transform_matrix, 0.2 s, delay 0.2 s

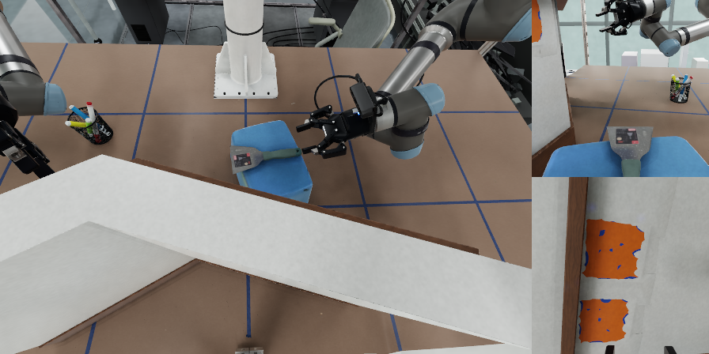R 618 -346 350, 70 66 -27, -14 -24 -96, 47. L 476 147 214, 10 -93 -36, -99 -10 0, 68. Camera 803 9 703, -41 7 -91, 6 100 5
right matrix: 0.704 -0.142 0.695 0.618 -0.706 -0.245 0.665 -0.346 0.076 -0.959 -0.272 0.350; gripper: 0.047
left matrix: 0.038 -0.995 0.095 0.476 -0.357 -0.103 -0.928 0.147 0.933 0.001 -0.359 0.214; gripper: 0.068

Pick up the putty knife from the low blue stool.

right matrix: 0.704 -0.135 0.698 0.618 -0.706 -0.245 0.665 -0.346 0.082 -0.960 -0.268 0.351; gripper: 0.000
left matrix: 0.039 -0.994 0.098 0.476 -0.356 -0.106 -0.928 0.133 0.934 0.001 -0.359 0.187; gripper: 0.054
